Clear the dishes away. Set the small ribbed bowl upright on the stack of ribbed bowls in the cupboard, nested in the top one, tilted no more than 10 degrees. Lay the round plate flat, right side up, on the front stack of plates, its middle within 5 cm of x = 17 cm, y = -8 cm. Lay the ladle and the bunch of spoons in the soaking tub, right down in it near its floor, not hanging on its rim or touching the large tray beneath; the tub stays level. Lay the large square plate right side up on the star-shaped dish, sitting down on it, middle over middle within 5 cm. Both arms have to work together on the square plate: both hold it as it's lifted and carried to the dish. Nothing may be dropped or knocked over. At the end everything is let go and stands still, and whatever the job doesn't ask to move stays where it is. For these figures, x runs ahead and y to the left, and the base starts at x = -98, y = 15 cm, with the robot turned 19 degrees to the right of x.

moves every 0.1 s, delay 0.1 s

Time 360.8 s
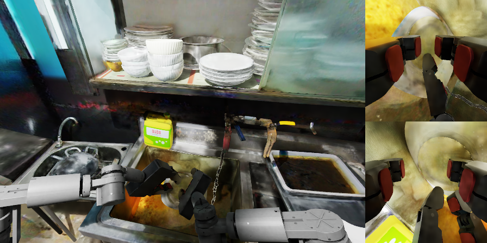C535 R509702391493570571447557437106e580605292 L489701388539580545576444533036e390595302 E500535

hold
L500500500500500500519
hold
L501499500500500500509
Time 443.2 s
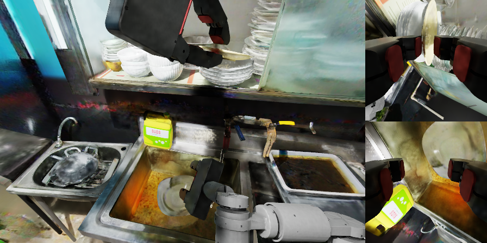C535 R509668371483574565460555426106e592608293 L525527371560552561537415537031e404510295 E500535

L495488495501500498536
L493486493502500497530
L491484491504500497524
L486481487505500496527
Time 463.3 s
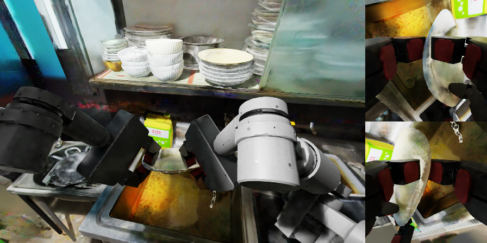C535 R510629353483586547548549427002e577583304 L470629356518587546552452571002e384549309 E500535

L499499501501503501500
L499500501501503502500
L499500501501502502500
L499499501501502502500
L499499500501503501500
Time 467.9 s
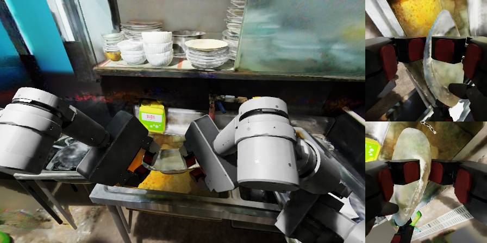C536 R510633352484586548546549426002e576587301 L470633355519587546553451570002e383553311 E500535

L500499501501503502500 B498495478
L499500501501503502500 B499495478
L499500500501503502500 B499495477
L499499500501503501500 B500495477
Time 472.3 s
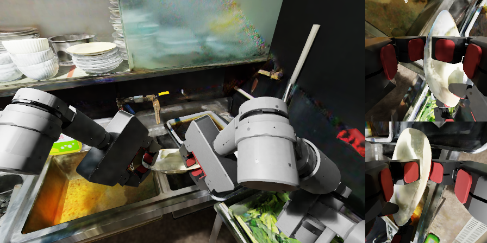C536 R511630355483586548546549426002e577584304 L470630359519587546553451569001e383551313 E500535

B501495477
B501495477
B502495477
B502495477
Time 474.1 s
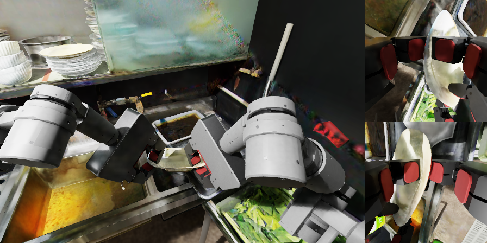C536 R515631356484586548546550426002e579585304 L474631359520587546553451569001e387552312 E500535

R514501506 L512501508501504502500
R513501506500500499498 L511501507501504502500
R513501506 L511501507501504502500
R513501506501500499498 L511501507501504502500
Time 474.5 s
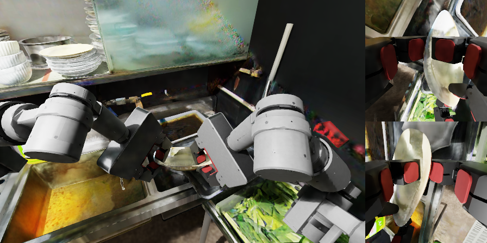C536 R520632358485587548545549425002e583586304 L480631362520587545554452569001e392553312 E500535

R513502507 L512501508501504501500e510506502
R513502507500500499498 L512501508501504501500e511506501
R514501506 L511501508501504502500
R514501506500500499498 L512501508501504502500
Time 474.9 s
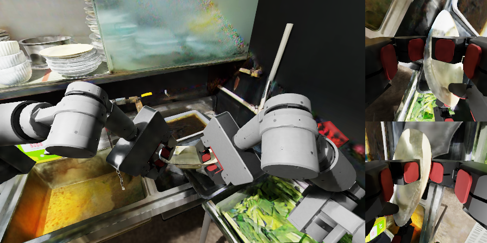C536 R525632360485586548544549425002e587587305 L484632365521587545555451568001e395554313 E500535

R514501507 L512501507501504502500
R512501506501500499498 L511501507501504502500
R512501506 L511500507501504502500
R513501506500500499498 L512501508501504502500
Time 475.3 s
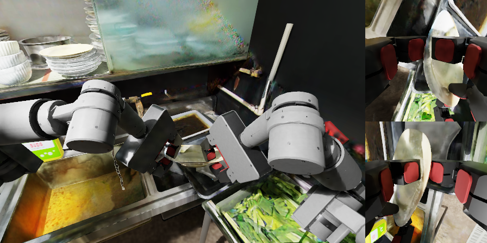C536 R530633363486586548543549424002e590588305 L489633368522587545556451567001e400554313 E500535

R514502506 L512501508501504502500
R514502506500500499498 L512501507501504501500
R513501507 L512501507501504501500
R513501507501500499498e503505498 L512501508501504502500
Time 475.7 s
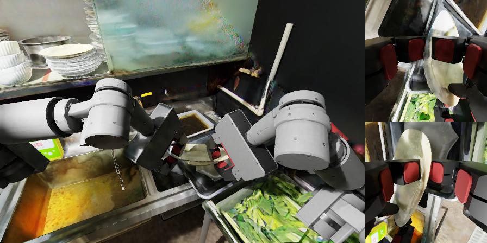C536 R535634365487587548542549424002e594589305 L494633371522587545557451566001e404554313 E500535

R513501506e502506498 L512500508501504502500
R512501506500500499498 L511500507501504502500
R513501506 L511501507501504502500
R513501506500500499498 L512501508501504502500
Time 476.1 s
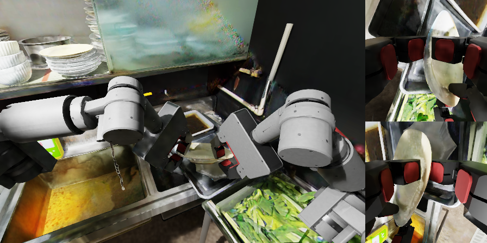C536 R540634367488586549541549423002e596591304 L499634373523587544558451566001e409553312 E500535

R513501506 L512501508501505501500
R513501506501500499498 L512501507501504501500
R513501506 L512501507501504502500e512493497
R514502506500500499498e502505498 L512501508501504502500e513492497
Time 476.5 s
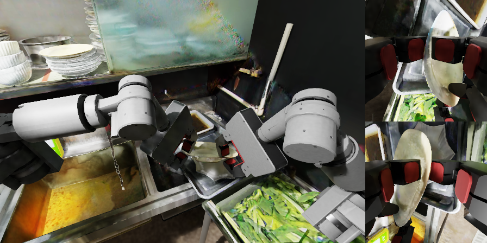C536 R545635370489586549539549422002e599592304 L505635377524587544559451565001e414553311 E500535

R513501507e501505498 L512500508501504502500
R512501506500500499498 L511501507501504502500
R512502506 L512502506501504501500
R512504506501500499498 L512503507501504501500
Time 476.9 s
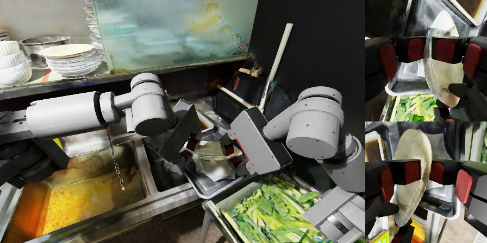C536 R549635372489587549538549422002e601594303 L509635379524587543560451564001e419551310 E500535

R513504506 L512504507501504502500
R513504506500500499498 L512504507501504502500
R513505505e500507497 L512504507501504501500e513495495
R512504505500500499498e499509496 L512504507501504502500e513494494
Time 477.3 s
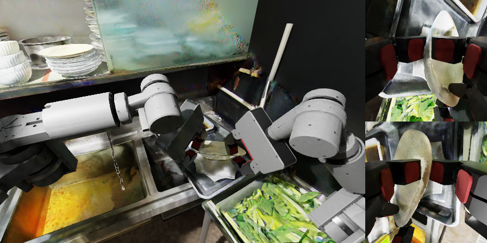C536 R555638374490587549537549421002e604596302 L515638382525587543561451563001e426552308 E500535

R510503504 L509502505501504502500
R506507502 L504507502501503501500
R503512500 L502512500501504501500
R502514499 L500514500501503502500
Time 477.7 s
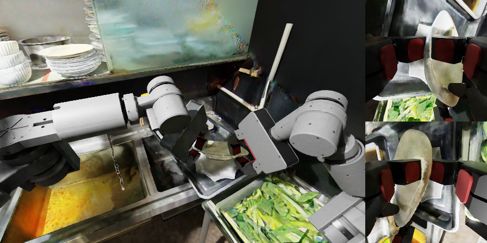C536 R557641375491587549536549421002e604599301 L518640383526587543561451562001e429552307 E500535

R502513499e497514492 L500512499501503502500
R501513499e496514491 L500512499501503502500e497499501
R500513498 L499513499501503502500e496499501
R501508499 L499508500501503501500
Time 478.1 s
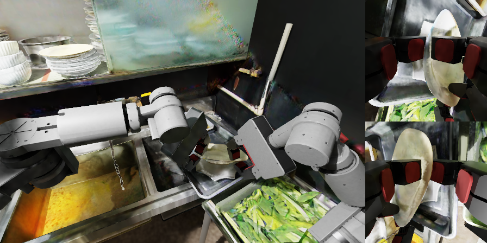C536 R557646374491587549536549421002e604603298 L518646382525587542562452562001e428553307 E500535

R501503500 L499502501
L499499501501502501500
R502498496501499499514 L497498497501502502507
R504497492501500499506 L495497493501503502507
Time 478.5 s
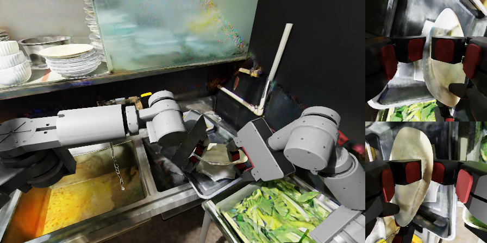C536 R557647374490586550537549421002e605604297 L518647382526587542561452562001e427553308 E500535

R504496493500500499514 L494494496502503502515
R503493496500500500511 L493493499501501501513
R504492497500499500537 L495491501501502501526
R504491499500501501527 L495490502501501501527
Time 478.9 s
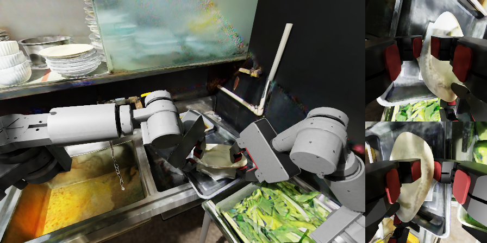C536 R560644371491586550538549422037e605604297 L514644381524587543563452561038e424551308 E500535

R504490499500501500530 L496489502500501500531e496488500
R504488499500500500527 L496487502500501500540e495487500
R503481501500500501532 L497480503501502501531
R502475502500500501523 L500475503501502501537
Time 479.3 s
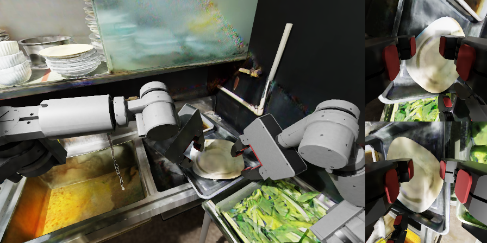C536 R562639371492586550538549421085e605601299 L512639382525587543563452561085e422547308 E500535

R499475509504501501522 L503474509505501498523
R497476516509501502511 L508476513508501496512
R497475516511500503500 L508473515510501495500
R496472515512500503500 L507471515512502495500
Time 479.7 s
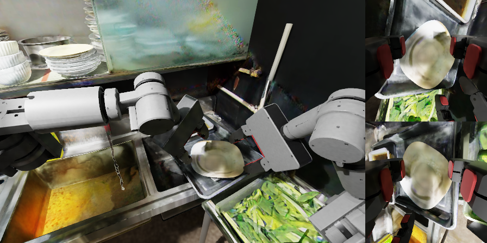C536 R560628376489580559537558427106e604598301 L515628386529581550560443556106e419544309 E500535

R499483508507501501500 L504481509508502497500
R500496502 L501494503e497494499
Le501495499
hold
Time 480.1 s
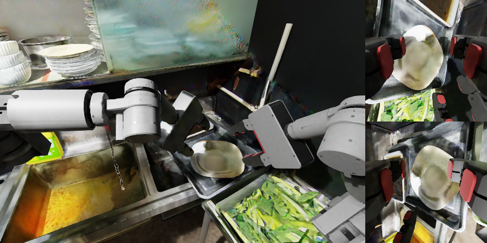C536 R561623378489576564537563431106e606598301 L516624388532576556559438552106e415542309 E500535

hold
hold
hold
hold
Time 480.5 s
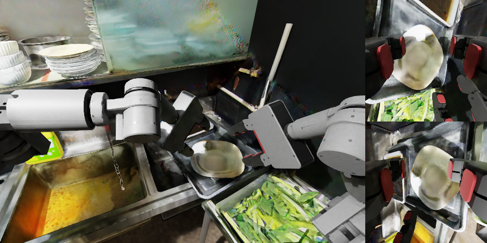C536 R561623378489576564536563431105e606598301 L516624388532576556559438552106e415542309 E500535

hold
hold
hold
hold
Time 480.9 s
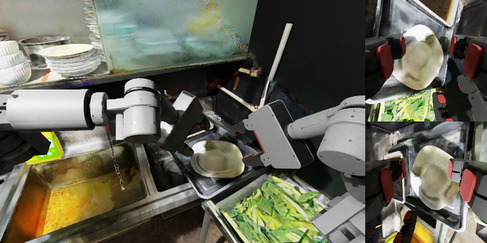C536 R561623378489576564536563431106e606598301 L516624388532577556559438551106e415542309 E500535

hold
hold
hold
hold
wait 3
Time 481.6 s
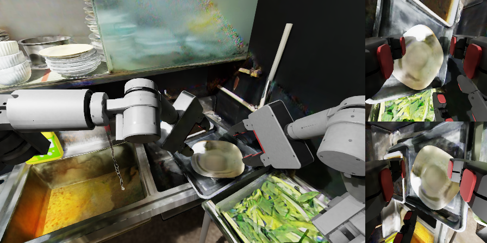C536 R561623378489576564536563431105e606598301 L516624388532576556559438551106e415542309 E500535

hold
hold
hold
hold
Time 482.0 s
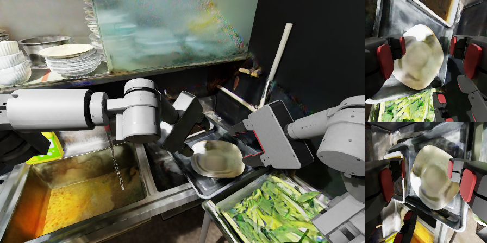C536 R561623378489576564536563431106e606598301 L516624388532576556559438551106e415542309 E500535

hold
hold
hold
hold
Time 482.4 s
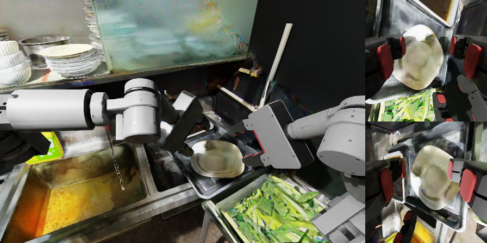C536 R561623378489576564536563431106e606598301 L516624388532576556559438551106e415542309 E500535

done
